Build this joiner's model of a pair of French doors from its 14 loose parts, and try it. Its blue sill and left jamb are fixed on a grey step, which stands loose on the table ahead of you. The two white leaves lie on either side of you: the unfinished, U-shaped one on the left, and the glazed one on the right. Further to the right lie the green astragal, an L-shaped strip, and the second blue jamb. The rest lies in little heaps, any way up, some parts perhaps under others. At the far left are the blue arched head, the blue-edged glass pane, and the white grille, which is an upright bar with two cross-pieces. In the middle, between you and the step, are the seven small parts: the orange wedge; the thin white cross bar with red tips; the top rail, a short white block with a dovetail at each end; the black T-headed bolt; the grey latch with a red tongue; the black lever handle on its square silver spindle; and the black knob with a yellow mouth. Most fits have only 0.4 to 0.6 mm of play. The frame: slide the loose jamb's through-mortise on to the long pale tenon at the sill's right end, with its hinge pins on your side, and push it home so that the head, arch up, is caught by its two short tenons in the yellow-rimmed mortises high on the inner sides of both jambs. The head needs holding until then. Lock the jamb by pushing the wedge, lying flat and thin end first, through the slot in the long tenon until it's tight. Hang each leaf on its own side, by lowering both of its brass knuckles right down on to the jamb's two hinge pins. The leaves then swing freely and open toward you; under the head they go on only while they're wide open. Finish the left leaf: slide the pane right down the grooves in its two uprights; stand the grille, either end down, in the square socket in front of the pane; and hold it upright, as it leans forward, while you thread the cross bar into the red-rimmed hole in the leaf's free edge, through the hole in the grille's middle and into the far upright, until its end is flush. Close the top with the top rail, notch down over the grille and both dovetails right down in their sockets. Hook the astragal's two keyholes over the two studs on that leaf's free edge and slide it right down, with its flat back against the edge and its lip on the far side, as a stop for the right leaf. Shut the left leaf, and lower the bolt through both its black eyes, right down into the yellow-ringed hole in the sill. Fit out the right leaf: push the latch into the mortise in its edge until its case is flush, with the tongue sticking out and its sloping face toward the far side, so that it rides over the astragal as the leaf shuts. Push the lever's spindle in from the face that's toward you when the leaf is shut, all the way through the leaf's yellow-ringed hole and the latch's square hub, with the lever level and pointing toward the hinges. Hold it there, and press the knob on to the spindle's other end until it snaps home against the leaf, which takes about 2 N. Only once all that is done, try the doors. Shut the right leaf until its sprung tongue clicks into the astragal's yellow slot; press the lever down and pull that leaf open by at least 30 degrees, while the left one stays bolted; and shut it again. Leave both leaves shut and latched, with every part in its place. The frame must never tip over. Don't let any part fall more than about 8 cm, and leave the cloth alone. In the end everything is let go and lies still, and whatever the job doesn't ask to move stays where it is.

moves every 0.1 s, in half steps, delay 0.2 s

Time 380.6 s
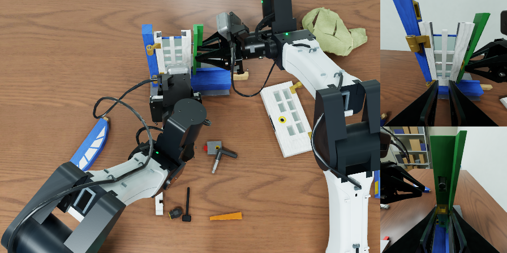C571 R505692355402518496496503600022 L494689344495527596600500505017

R506500503
R506500503
R506500503
R506500503
R504500501
R504500501
R504500501
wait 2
R500508500
R500514500499500499490
R500516500
R500522500
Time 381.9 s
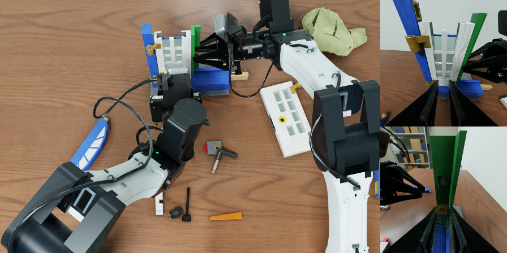C571 R503692355402518495495502600022 L494689344495527596600500505017

R500526500496500499490
R500528500
R499528499
R499528499
R499524499499502499490
R500522500
R501522499
R500522500
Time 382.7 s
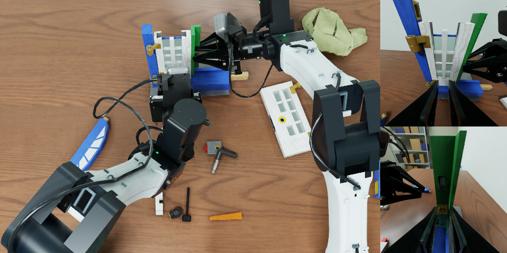C571 R504692355402518495496501600022 L494689344495527596600500505017

R500522500
R500522500
R500522500
R500520500
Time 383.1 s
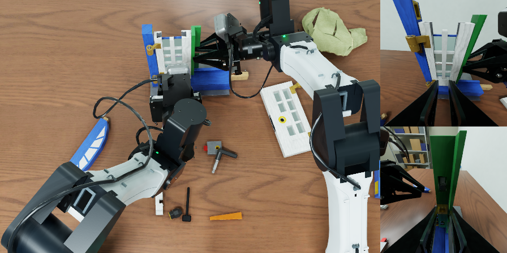C571 R504692355402517496496501600022 L494689344495527596600500505017

R500518500
R500514500
R500512500
R500512500
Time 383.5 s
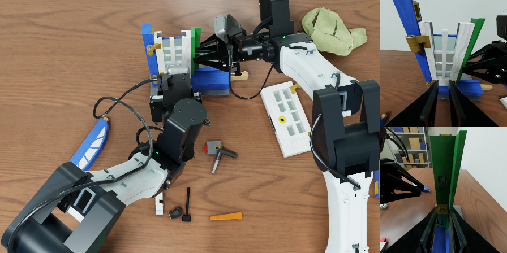C571 R504693355402518496496502600022 L494689344495527596600500505017

R500512500
R500512500
R500512500
R501510499
R501510499
R500508500
R500506500
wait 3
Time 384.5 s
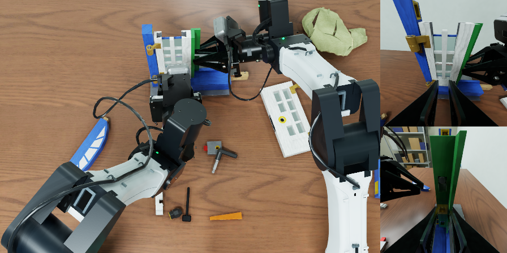C571 R504694355402519496497503600022 L494689344495527596600500505017

R500500500500500500517
R500500500500500500517
R500500500500500500514
hold
hold
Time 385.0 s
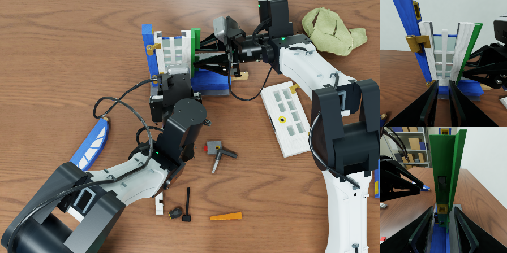C571 R504694355402519496497503600037 L494689344495527596600500505017

hold
R516480506506502503500
R533460514511504502500
R543468506507506501500
R553474504506508503500
R543472501506506503500
R537464498506506503500
